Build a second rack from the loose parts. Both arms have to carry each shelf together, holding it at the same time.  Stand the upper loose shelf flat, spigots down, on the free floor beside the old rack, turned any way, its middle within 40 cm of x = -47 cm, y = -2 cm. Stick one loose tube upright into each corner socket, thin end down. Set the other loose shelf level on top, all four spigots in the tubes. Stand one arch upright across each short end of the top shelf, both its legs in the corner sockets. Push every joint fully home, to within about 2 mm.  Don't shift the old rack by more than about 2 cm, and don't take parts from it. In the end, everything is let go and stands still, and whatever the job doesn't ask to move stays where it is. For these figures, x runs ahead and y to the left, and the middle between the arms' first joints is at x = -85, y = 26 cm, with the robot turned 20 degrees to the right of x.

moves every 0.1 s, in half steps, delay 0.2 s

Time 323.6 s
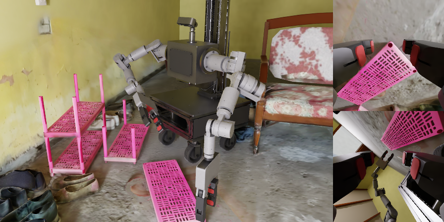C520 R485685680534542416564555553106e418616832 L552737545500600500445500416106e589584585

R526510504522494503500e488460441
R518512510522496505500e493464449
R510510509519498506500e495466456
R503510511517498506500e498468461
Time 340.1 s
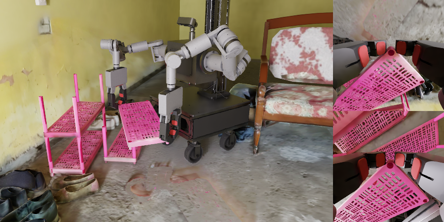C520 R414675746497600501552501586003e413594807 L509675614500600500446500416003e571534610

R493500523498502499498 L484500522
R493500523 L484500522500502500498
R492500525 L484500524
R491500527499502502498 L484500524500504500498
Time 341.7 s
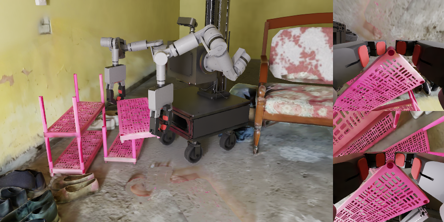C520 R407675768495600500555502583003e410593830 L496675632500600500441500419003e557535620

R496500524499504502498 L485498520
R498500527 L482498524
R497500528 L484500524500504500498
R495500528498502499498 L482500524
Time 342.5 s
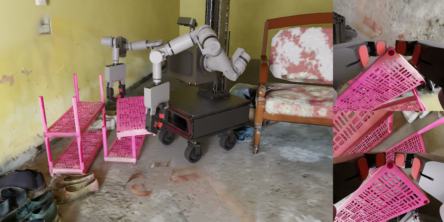C520 R405675779495600500558503581003e411592841 L490675640499600499439499421003e552536626

R499500523 L485500520
R498500527498502499498 L484500524502504501498
R498500527 L484500524
R498498527500504500498 L484500524
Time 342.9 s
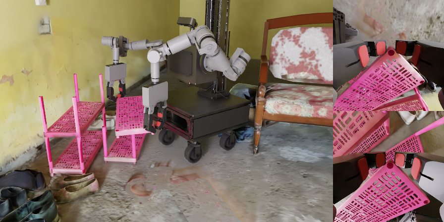C520 R405675784495600500559503580003e412591846 L487675644500600499438499422003e549536629

R498498527 L484500524500504500498
R498500520 L487500519
R498500520 L487500519
R498500525500502500498 L484500522500504500498
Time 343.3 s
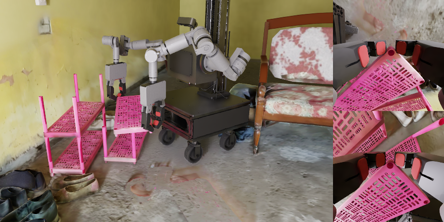C520 R404675789495600501561503579003e414591852 L484675648499600500436499423003e546538632

R500500527500504500498e512484535 L484500524
R500500527e514484536 L484500524
R498498527497502501498 L484500524502504501498
R497500528499504502498 L484500524
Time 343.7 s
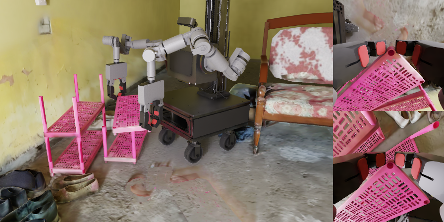C520 R404675795495600501562502578003e416589857 L481675652500600499435499424003e544539635

R500500521 L487500521
R500500521 L487500519500504500498
R500500525498502499498 L485500520
R500498527498504499498 L484500524
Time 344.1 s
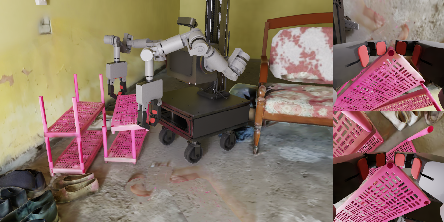C520 R404675800494600501564503577003e418587863 L478675656499600500434500425003e541541638

R500500527 L484500524500504500498
R500500527500504500498 L484500524
R500500527 L484502524500504500498
R500500521 L487502519
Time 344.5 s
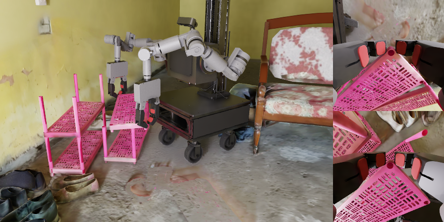C520 R404675806494600500565504576003e422586869 L475675660499600500432499427003e538543642

R501500521500502500498 L487500519500504500498
R500500525500504500498 L484500522
R501500528 L483500526501504503498e491516503
R501500528500504500498 L486500525e491516501
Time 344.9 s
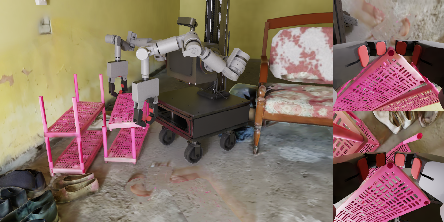C520 R403675811494600501567503575003e425584874 L472675664500600499431499428003e536545645

R501500528 L484500522502504501498
R500500527501504498498 L482500522500504500498
R501500528 L484502524499504502498
R503500518e518486516 L490502518
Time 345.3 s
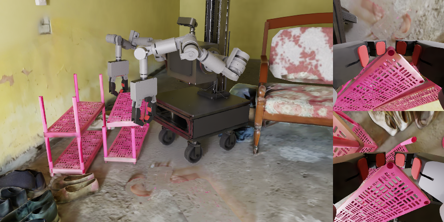C520 R404675817494600501568503573003e429583879 L469675668499600500429499430003e534548647

R501498517500502500498 L488500517501502503498
R498496520 L485500520501504503498
R500500525501502498498 L484500524
R501500528499504497498 L483500526501504503498
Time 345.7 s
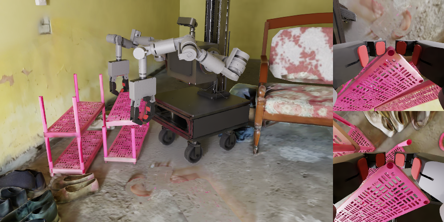C520 R404675822495600502570502572003e432581882 L466675672497600500428498431003e533550650

R501500528 L484500524501504504498e496512501
R503500528501504498498 L484500524501504504498e494514498
R503500524 L485500520
R503500522 L485502520503504503498
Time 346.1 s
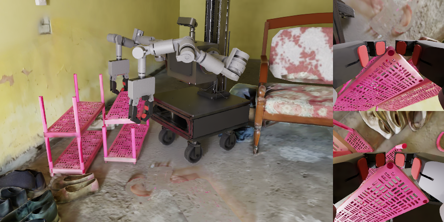C520 R404675828496600502571501570003e437580886 L463675677495600500426497432003e531552652

R502500526501504498498 L484502524503504505498
R502500526 L481500525502504507498
R502500526 L484500524503504505498
R502500526500504500498 L484500522503504505498
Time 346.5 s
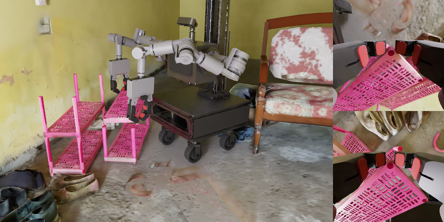C520 R405675834497600503572500569003e440579889 L460676681493600502425496434003e530554653

R503500522 L484500522501506504498
R501500521501502498498 L485500520501504504498
R501500515 L493500515
R503502511 L490500511501504503498
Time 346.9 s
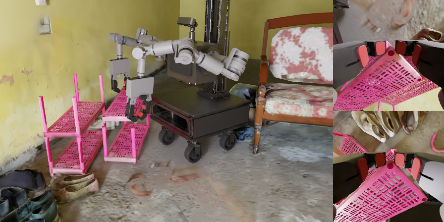C520 R405675839498600503574499567002e444578892 L457676685489599503424494435003e530554654

R502502513498502499498 L491504514e498510493
R500502513 L491504516501504504498e497510491
R503504511 L491504514
R501504511500502500498 L488502511501502503498
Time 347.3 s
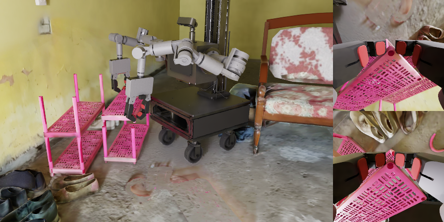C520 R406675842498600503575499566002e446578893 L455676687487599503423492436003e530555655

R501502509 L494504511
R501502509 L495502509501502503498
R502502507 L494502511
R500502506 L492502510501502503498
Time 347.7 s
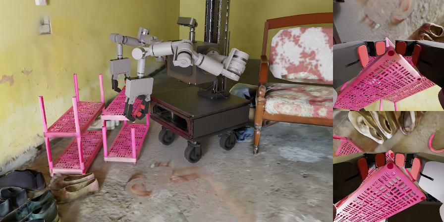C520 R406676844498600503575499566002e449578894 L453677689486599504423492437003e529556655

R500502506 L493502508
R501502504500502500498 L494500506
R501502504e502510501 L496500507501502503498
R501502504e502510501 L498502508e501502490
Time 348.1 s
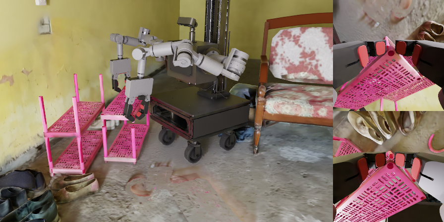C520 R406676846498600503576499565002e450577895 L452677691485599504423491437003e529556655

L496500507
R499500502 L494500504
R501500504 L496502505
R501500504 L496502507501502503498
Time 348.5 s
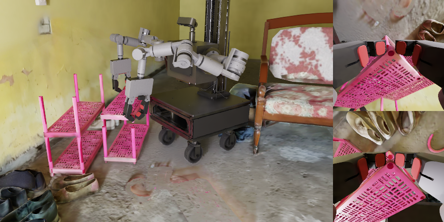C520 R407677847499600504576499565002e450578895 L452677691484599505422491438003e529557654

R501502503 L496500507
R499502502 L494500504
R501500503 L496500505
R501500503 L496500507
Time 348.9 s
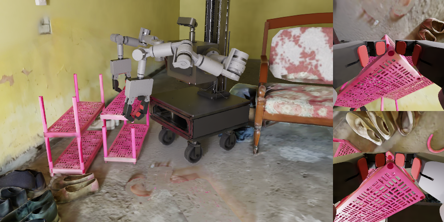C520 R407677848499600504576499565002e451578896 L451678692484599505422490438003e529557654

R501502504 L498502508
L498500506
L499500504e499504489
Le499504489
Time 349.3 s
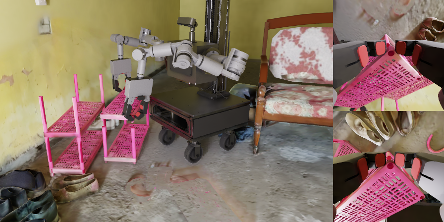C520 R407677849499600504576499565002e452578896 L451678693483598505422490438003e529558655

hold
hold
hold
R498506499 L499504504
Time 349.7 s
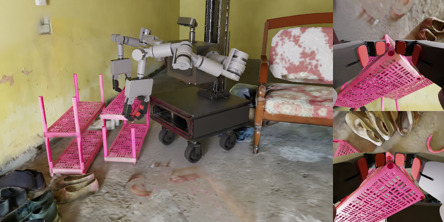C520 R407677849499600504576499565002e452578896 L451678693483598505422490438003e529559654

R497510501 L500508506
R497512501 L500508506
R496510501 L500508506
R496510501 L500506506
R498508499 L500506506
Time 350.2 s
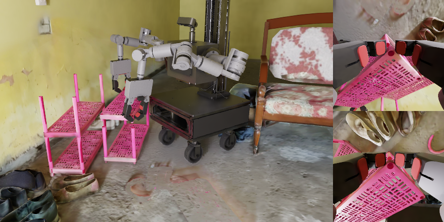C520 R406679849498600503576499565002e453578896 L450679693483598505422490438003e528559655

R498508499 L501506504e501504490
R500508500 L501504504e499504489
R498506499 L499504504
R498504499 L499504504
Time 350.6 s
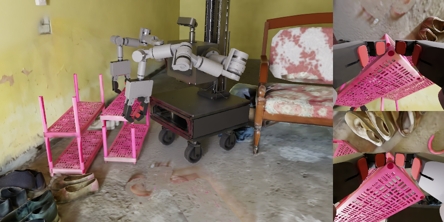C520 R405681850499600503576499565002e453578896 L451680694483598505422490438003e528560654

R500504500 L499506502
R501506498 L499504502
R501506498 L499504502
R500504500 L499504502
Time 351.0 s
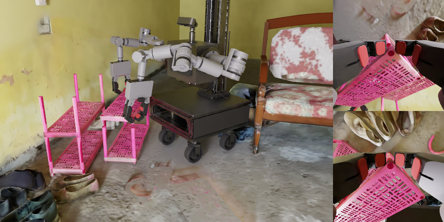C520 R405682850499600503576499565002e453578897 L451681694483598505422490438003e528561654

R501504498 L497504503
R501504498 L497504503
R499504497 L499504502
R499504497 L499504502e499504489
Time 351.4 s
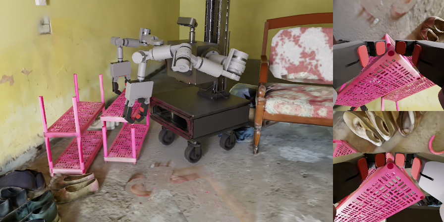C520 R405683850499600503576499565002e453578897 L451682694483598505422490438003e528561654

R501506498 L497506501
R501506498 L499506502
R501504498 L499504502
hold
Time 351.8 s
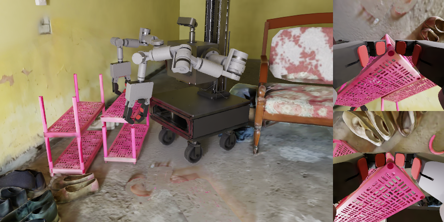C520 R406684850499600503576498565002e453578897 L451684694483598505423490438003e528562654

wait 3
R498500499 L501500504
R498502499 L503500505
R498502499 L501500504
R498502499 L501502504
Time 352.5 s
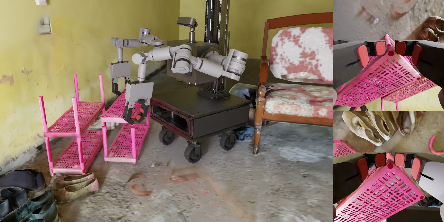C520 R405684850499600503576499565002e453578897 L451684695483598505423490438003e527563653

R499504497 L499504502
R501506498 L499504502
R501504498 L497504501
R499504497 L497504503
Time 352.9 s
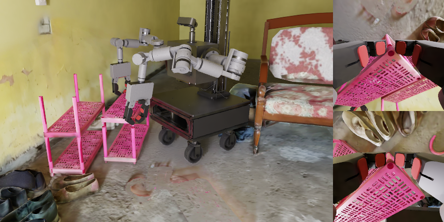C520 R405685850499600503576499566002e453578897 L451685695483598505423490437003e528563653

R499504497 L499504502
R501506498 L499504502e499506489
R501504498 L497502501e499506489
hold
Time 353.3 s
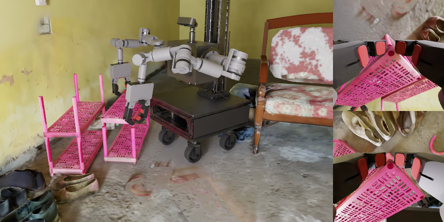C520 R405686850499600503576499565002e453578897 L451686695483598505423490437003e527563653

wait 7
L499502502
R500502500 L501502503
hold
R501502498 L499502502
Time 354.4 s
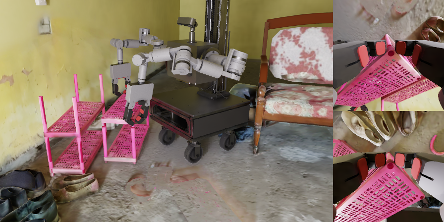C520 R405687850499600503576499565002e453578897 L451686695483598505423490437003e527564653

R501504498 L499504504
R500506500 L499504504
hold
R500502500 L499502502
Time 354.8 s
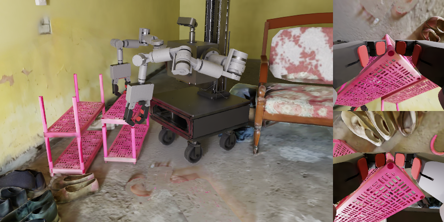C520 R405687850499600503576499565002e453578897 L452687695483598505423490437003e527564652

R501504498 L499504502e501504490
R499504497 L499504502
R500504500 L499506502
R500504500 L499504504
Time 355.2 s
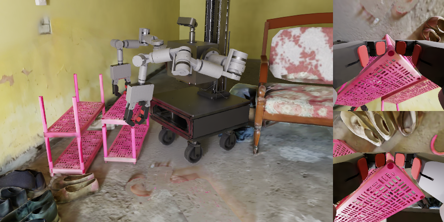C520 R405688850499600503576499565002e453578897 L452687695483598505423490437003e527565652

R500504500 L497504501
R499502497
R499504497 L499504502
R501504498 L499504502
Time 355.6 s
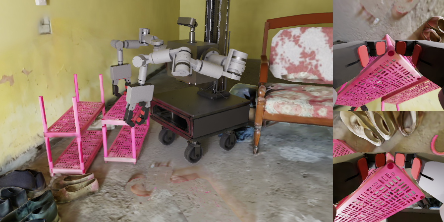C520 R405689850499600503576499565002e453578897 L452688695483598505423490437003e527566652

R501504498 L499504502
R500504500 L499504504
R500506500 L497504503
R500506500 L499504502e501506490
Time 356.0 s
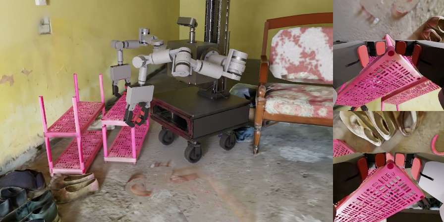C520 R405690850499600503576499565002e453578897 L452689695483598505423490437003e527566652

Le501504490
R499502497 L499504502
R501504498 L499504502
R501504498 L499504502
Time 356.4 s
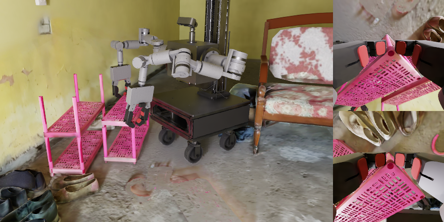C520 R405691850499600503576499565002e453578897 L452690695483598505423490437003e527567652

R501504498 L497504501
R500504500 L497504501
R500506500 L499504502
R500504500 L499502502
